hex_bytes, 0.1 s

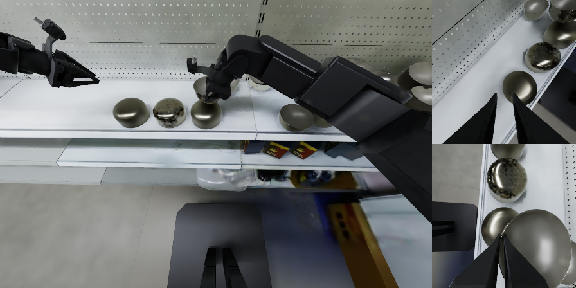R -28 313 361, -50 86 8, -2 -11 99, 6. L -396 255 388, 45 73 51, 64 14 -76, 27. Base. Camera 428, 0 87 49, 100 0 0

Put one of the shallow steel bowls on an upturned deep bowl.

8217EF82580A7F7805FFF800800800800800800B94800800804
